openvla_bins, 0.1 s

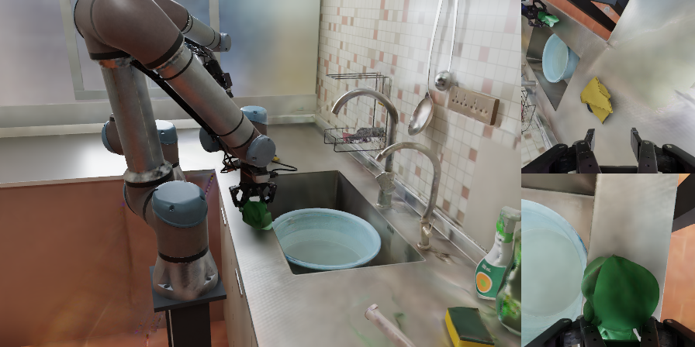R -23 119 1274, -1 91 41, -96 11 -27, 51. L -148 -327 1864, 45 89 -5, -61 34 71, 51. Camera 621, 0 -92 -38

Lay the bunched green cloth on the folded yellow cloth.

128 121 126 128 128 128 32 128 128 128 128 128 128 148
